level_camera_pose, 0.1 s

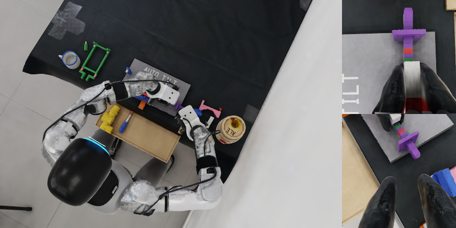R 58 1154 196, -30 80 52, 85 -2 52, 25. L -7 1184 272, 44 87 -23, -45 -1 -89, 14. Camera 1220, 0 98 19, 100 0 0
R514789299470580552585498552025 L498796318544587477455499411014

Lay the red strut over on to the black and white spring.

L498796318544587477455500411012
